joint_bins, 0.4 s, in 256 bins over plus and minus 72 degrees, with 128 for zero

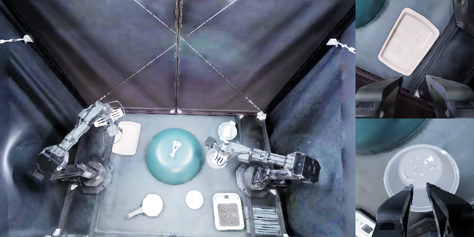R joints -26 -20 47 -1 55 11, 103 -245 91, 7 10 -99, 82 -57 0, 18. L joints 63 -17 22 0 84 123, 244 350 207, 2 0 -100, -48 88 -1, 35. Camera -213 4 1236, 44 -1 -90, 2 -100 2

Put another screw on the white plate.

128 134 133 128 117 127 76 128 128 128 128 128 128 146
